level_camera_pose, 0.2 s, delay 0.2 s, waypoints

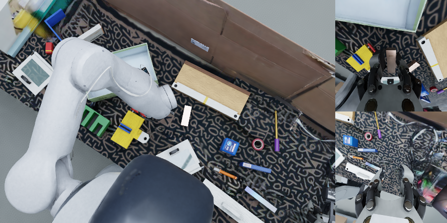R 467 1036 -122, 12 85 51, 98 0 -21, 41. L -55 1191 248, -11 97 23, 91 1 42, 26. Camera 1272, 0 99 17, 100 0 0
R617759220512585551598500479041 L486798312489597523591501542026

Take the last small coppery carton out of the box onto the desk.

R617759220512584552598500478040 L494807308488597522590500544000
